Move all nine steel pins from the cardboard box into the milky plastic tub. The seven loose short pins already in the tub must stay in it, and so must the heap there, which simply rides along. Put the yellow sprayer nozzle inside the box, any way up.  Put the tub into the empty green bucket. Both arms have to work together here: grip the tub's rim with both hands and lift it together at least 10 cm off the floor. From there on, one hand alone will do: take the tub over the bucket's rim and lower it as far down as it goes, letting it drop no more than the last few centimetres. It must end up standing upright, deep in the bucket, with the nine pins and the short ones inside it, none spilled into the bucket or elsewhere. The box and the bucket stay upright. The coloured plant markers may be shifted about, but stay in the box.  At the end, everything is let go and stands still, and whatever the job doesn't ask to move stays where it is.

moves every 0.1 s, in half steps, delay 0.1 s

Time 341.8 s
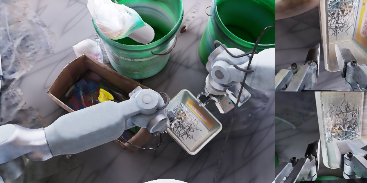C571 R561763329494600496422493438024e617621300 L530761305529596501577476559024e425678272

R507498504 L509506496
R504498501 L506504499
Re482480516
Re481482518
hold
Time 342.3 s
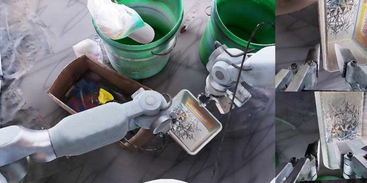C571 R561763329494600496422493438024e613617303 L532763304529596500577477560024e427679271

hold
hold
hold
hold
hold
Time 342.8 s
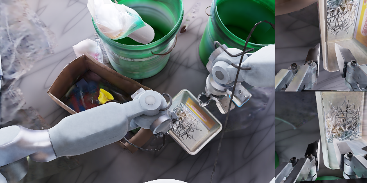C571 R561763329495600496422493438024e612616304 L532763304529596500577477560024e427680271

hold
hold
R498526502498494500500 L507520495500494500500
R496548501498490498500 L514536491500488500500
R503546503500492498500 L514536485498492500500
R504536501 L510532492
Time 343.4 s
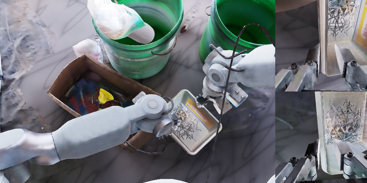C571 R560768329495600495425493435024e608618308 L534767303529596502574476564024e428682270

R503532503e470508522 L506530499
R502530500e468506524 L507528497
R508518500 L505516497
R508514500 L502512498
R502516498 L504514501
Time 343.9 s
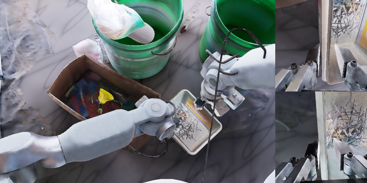C571 R560774329495600496425493434024e603620311 L535773303529596502573476564024e431684268

R502516500 L504516499
R502514502e483504511 L503514497
R501514504e481504512 L502512498e507510489
R506514501 L502512498
R506512501 L505508497
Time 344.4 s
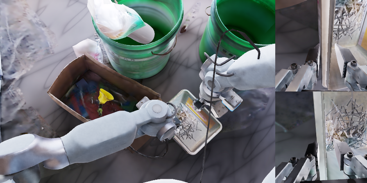C571 R559778329494600495425493434024e600622313 L536776303529596502573477564024e433685267

R504508499 L502504500
R502504500
hold
hold
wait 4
R502500502500500498476 L500500500500500500476
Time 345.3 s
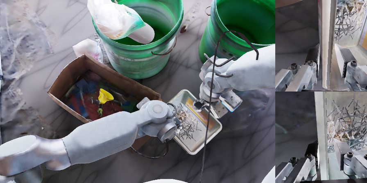C571 R560779329495600495425493434024e599623314 L536777303529596502573477564024e434686266

R502500502500500498476 L500500500500500500476
R500498500500500500486 L500500500500500500486
L502500502502500500495
L500500500502500500495
L500498500500500500495
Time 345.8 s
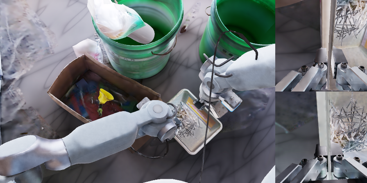C571 R560779329496600496425494434004e599622314 L536777303529596502573477564006e434685267

R501480496 L502480498
R501462494 L503462497
R501440496 L505440497
R501428496 L505428495
R501422496 L505422495
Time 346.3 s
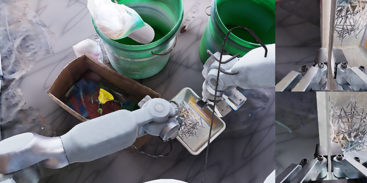C571 R561771328496600495425494434004e603617311 L537768302529596501573477564006e433684268

R501422496 L505422495
R501422496e522436476 L505424495
R501422496e514434476 L505424495
R501432496 L505434497
R501446496 L503446497
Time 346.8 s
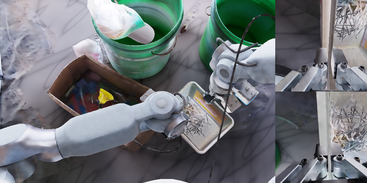C571 R563752327496600495425494434004e610603305 L539749301529596502573477564006e431679273

R498470498e497470493 L503470497e495478521
R498490500e489480504 L500490498e495482515
hold
hold
hold
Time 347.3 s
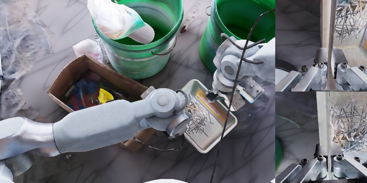C571 R563747326496600496425494434004e611598302 L539744300529596502573477564006e430676276

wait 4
L500500500500500500519
L500500500500500500519
L500500500500500500515
R503500505
R503500505
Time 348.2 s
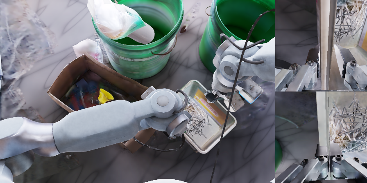C571 R562747326495600495425493434002e610597303 L539744300529596502573476564023e430676276

R501500504
R501500504
L490472500
L482444500
Re474480515 L481426504
Re467474519 L487448503
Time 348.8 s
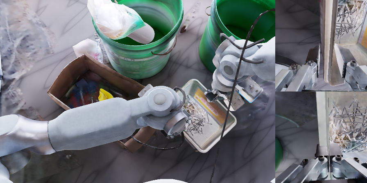C571 R562747326495600496425493434002e610597303 L537737300528596501573477564024e428673277

R504498499 L474456496e468470513
R503500497 L456454488e453464510
L449450490
R507498495500510500498e480476508 L445464481
R514494491500518500498e487474501 L437478480
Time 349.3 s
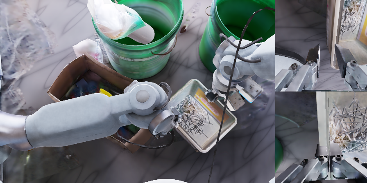C571 R563747326495600496424494435002e607595304 L527726298529596502573477564024e418667279

R523492489500520500498 L432484474
R516494491500516500498 L457488482
R514496491500516500498 L459488481
R516494491500520500498e507486489 L444488477
R521492488500524500498e509486486 L432486476
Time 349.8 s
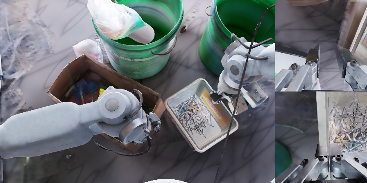C571 R567745324494600496414493449002e609592302 L513723293529596502573477564024e405664272

R518494494500516500498 L457488482
R521494490500522500498 L485494493
R528490486500534500498 Le495488505
R535488483502538500498 Le496486507
R533488483502538500498
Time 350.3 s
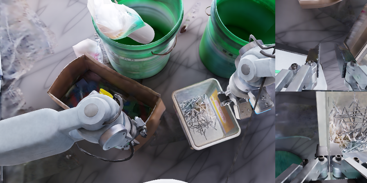C571 R573743321494600498405493471002e615591296 L506721290529596502573476564024e397662267

R533488483500540500498
R533488483500540500498e553516436
R534486485502538500498e556520426
R528484486502538502498
R527480490502538500498
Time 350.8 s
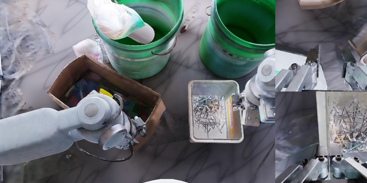C571 R581740317493600500400493505002e626592282 L505721290529596502573477564024e397661268

R529480490500538498498
R527478488500540500498e482454500
R524476493495538493498
R521484499498520491498
R508494502
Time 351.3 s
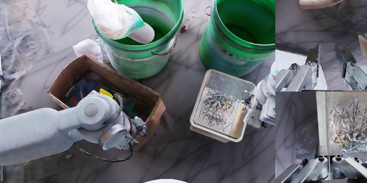C571 R586736314495600500408496538002e626586277 L505721290529596502573477564024e397661268

R504498499
R506498499
R506498501
R506498501
R506498501
hold
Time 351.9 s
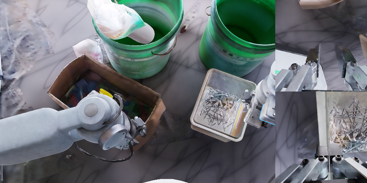C571 R587735314496600500408496539002e626586277 L505721290529596502573477564024e397661268

hold
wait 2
R481488510500512502498
R461476518502524502498
R446468529503530503498
R439464527503534503498
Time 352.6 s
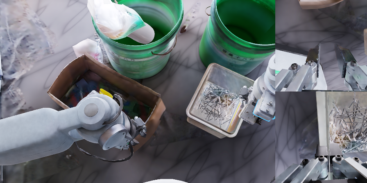C571 R583732316496600501414496551002e626586277 L505721290529596502573477564024e397661268

R459478519504520501498
R460476514502520502498e517524487
R456466513500532502498e520528486
R444448522503536505498
R450442520503536503498
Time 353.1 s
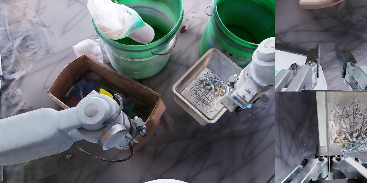C571 R572724321496600503431495573002e627589276 L505721290529596502573477564024e397661268

R459434511503536503498
R465426509504536501498e514504474
R468420505502536500498e512502472
R469418503502536502498
R477418511503536503498
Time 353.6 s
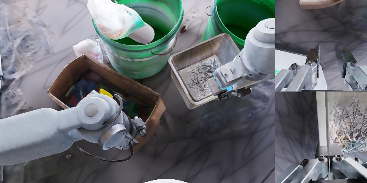C571 R564708322498600505458495591002e629588272 L505721290529596502573477564024e397661268

R483418519503536503498
R505424542504534501498e489460487
R528428566504532501498e479448493
R550456579505520497498
R552484571502510498498
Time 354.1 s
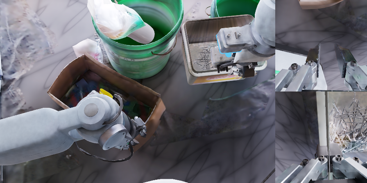C571 R564688330498600507490493599002e627580268 L505721290529596502573477564024e397661268

R552498561
R537498543e481474510
R537498545500504498498e477470513
R546500551
R554502561
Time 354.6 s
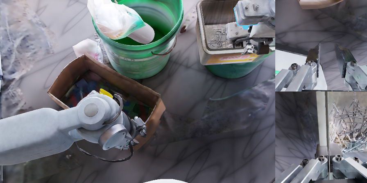C571 R574687342499600507493493600002e624576271 L505721290529596502573477564024e397661268

R539500546
R536500547502504500498
R541500552
R551500563e483498529
R539498546e485496523
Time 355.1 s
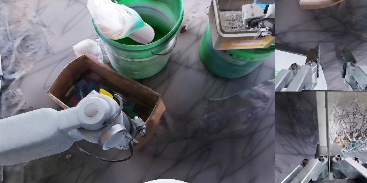C571 R584688354498600506494493600002e622576276 L505721290529596502573477564024e397661268

R539498546
R541500552500502500498
R551498563
R536498547
R537498545500504498498
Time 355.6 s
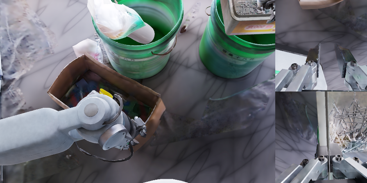C571 R594688366499600507495493600002e618577283 L505721290529596502573477564024e397661268

R536498547
R540498550e494520525
R532498540e498520520
R522500530
R522500521
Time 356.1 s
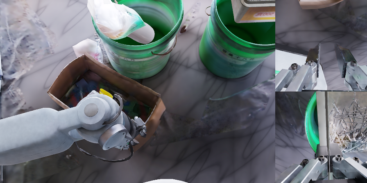C571 R602688376500600506496494600002e615580289 L505721290529596502573477564024e397661268

R518498520
R514498520
R513498517
R511498515502502500498
R511496515
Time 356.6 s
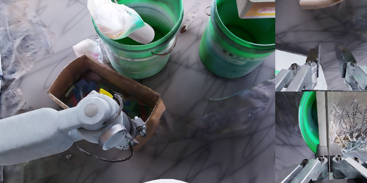C571 R605688380500600506497494600002e614581292 L505721290529596502573477564024e397661268

R509498514
R509498512
R506498510
R503498505
R502498502
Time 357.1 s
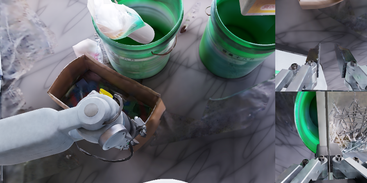C571 R607688382500600507497493600002e613583293 L505721290529596502573477564024e397661268

R502496502
R502496502
R502496502
R502498502
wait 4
R499528504492500500498
R498558510485500501498
R501578506490500500498
R506580499
R503568497
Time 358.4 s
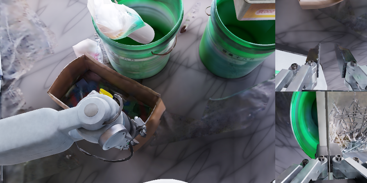C571 R607699384499600502497498600002e608588300 L505721290529596502573477564024e397661268

R499568496
R500574498
R501570496e503542513
R499570496e503544513
R500572500
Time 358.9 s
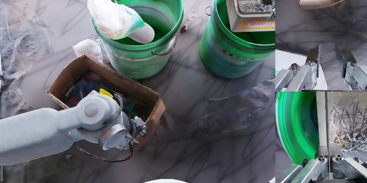C571 R606716384499600501496499600002e607596305 L505721290529596502573477564024e397661268

R506570493
R503570495
R498572500
R498570498
R501570494e493550511
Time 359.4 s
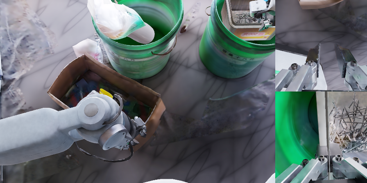C571 R607731384499600501497498600002e605605309 L505721290529596502573477564024e397661268

R500572498e493556511
R500570498
R505570497
R502572498
R503570497
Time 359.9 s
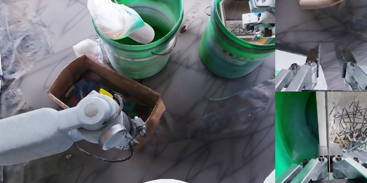C571 R606750384499600501497499600002e602619312 L505721290529596502573477564024e397661268

R503570497
R503570497
R503566497
R507540497
R506532499e493536494
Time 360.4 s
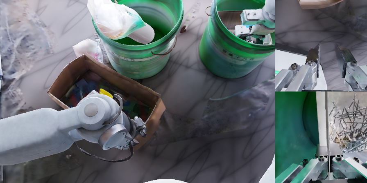C571 R606766383499600501497499600002e595633315 L505721290529596502573477564024e397661268

R504532501
R499534496
R501526496
R505520497
R502518498
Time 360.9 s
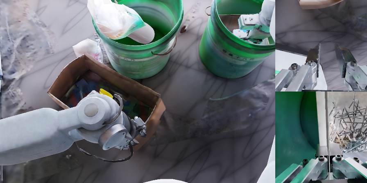C571 R606773384499600501497499600002e592641314 L505721290529596502573477564024e397661268

R501518496
R502516498
R503514497
R502514498
R502512498
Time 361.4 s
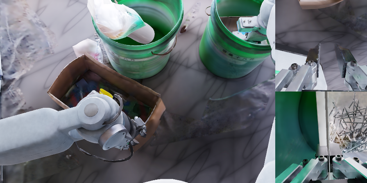C571 R606776384499600501497499600002e590646314 L505721290529596502573477564024e397661268

R502508498
R503504497
R501504496
R501502496
R501502496
R501502496
R501502496
R501502496
R501502496
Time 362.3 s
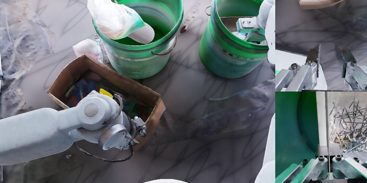C571 R606777384499600501497499600002e589648313 L505721290529596502573477564024e397661268

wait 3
R500502498500500500514
R500502498500500500514
R502500500500500500511
R503498503
hold
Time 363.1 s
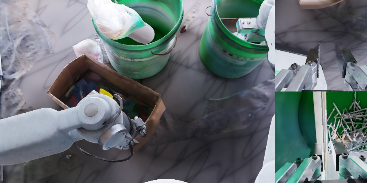C571 R606777383499600501497499600014e589647313 L505721290529596502573477564024e397661268

hold
hold
R500462500
R502424500
R497396505
R487394501
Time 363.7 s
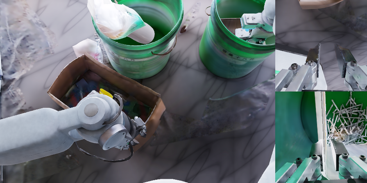C571 R608768383500600501498499600014e595636313 L505721290529596502573477564024e397661268

R488390499
R492384500e554422469
R491380502e554432463
R484378507
R484376509
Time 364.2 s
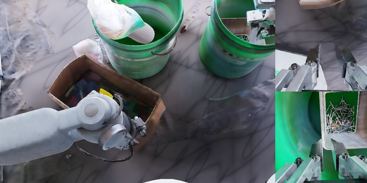C571 R608739383500600500498500600014e608615307 L505721290529596502573477564024e397661268

R492378506
R497380503
R497380503e528466465
R497426505e519486478
R490474508
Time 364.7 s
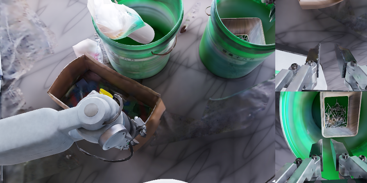C571 R607710383499600501497499600014e615603300 L505721290529596502573477564024e397661268

hold
hold
hold
hold
hold
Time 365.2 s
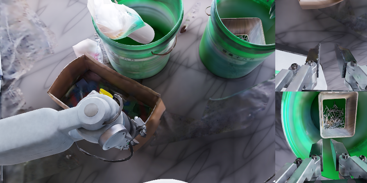C571 R607709384499600501497499600014e616603299 L505721290529596502573477564024e397661268

hold
hold
hold
hold
hold
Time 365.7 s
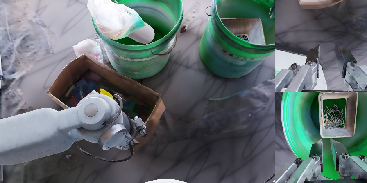C571 R607709384499600501497499600014e616603299 L505721290529596502573477564024e397661268

hold
hold
hold
hold
hold
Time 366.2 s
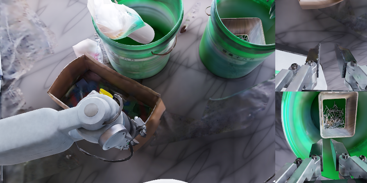C571 R607709384499600501497499600014e616603299 L505721290529596502573477564024e397661268

done
